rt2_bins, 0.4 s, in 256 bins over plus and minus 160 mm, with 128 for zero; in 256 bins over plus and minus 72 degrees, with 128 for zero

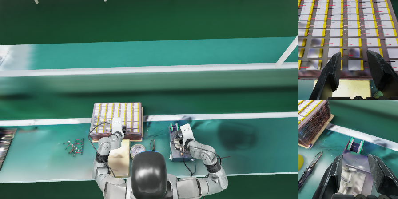R 295 -162 162, 77 28 -58, 34 -94 1, 40. L 355 170 127, 77 0 -64, 0 -100 -1, 39. Camera -99 0 1066, 56 0 -83, -2 -100 -2

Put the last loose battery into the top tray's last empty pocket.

0 128 128 128 128 128 128 130 90 144 143 128 116 128 132
